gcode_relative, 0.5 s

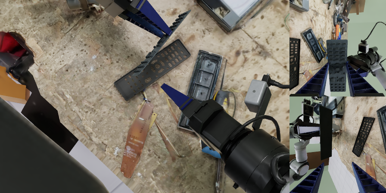R 303 -35 161, 18 88 -45, 6 -46 -88, 65. L 383 50 166, 12 -93 -34, 0 -34 94, 41. Camera 168 -79 867, 14 11 -98, 62 -78 0

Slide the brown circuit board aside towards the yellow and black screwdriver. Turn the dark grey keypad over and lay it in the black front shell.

T1 G91 G1 X31.1 Y15.8 Z14.8 A14.3 B1.1 C-3.4 S66.0
T2 G91 G1 X1.5 Y-20.2 Z11.5 A-13.8 B-0.9 C-0.5 S35.9
